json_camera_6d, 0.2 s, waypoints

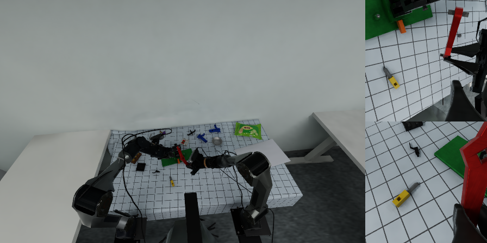R 38 269 907, -69 27 67, 44 -58 69, 16. L -69 188 806, 61 39 69, 79 -32 -52, 26. Camera 984, -3 -66 -75
{"right": {"position": [0.038, 0.269, 0.907], "rotation": [-0.573, -0.769, -0.283, 0.437, -0.579, 0.688], "gripper": 0.016}, "left": {"position": [-0.069, 0.188, 0.806], "rotation": [-0.014, -0.863, 0.506, 0.794, -0.317, -0.519], "gripper": 0.026}}

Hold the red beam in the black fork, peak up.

{"right": {"position": [0.025, 0.277, 0.883], "rotation": [-0.556, -0.765, -0.326, 0.363, -0.576, 0.732], "gripper": 0.002}, "left": {"position": [-0.069, 0.188, 0.806], "rotation": [-0.015, -0.863, 0.505, 0.794, -0.317, -0.519], "gripper": 0.026}}
